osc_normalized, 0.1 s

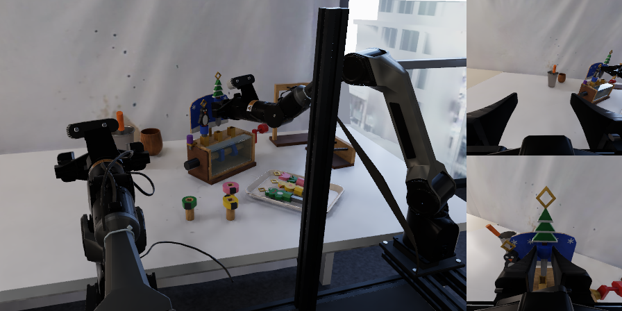R 505 26 211, 84 53 -10, 53 -85 -1, 24. L 181 327 222, 98 15 -11, 15 -99 2, 100. Camera -578 232 528, 90 -20 -40, -22 -98 0

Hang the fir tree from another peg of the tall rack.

[0.000, -0.002, 0.002, 0.000, 0.000, 0.000, 0.61, 0.000, 0.000, 0.000, 0.000, 0.000, 0.000, -1.00]
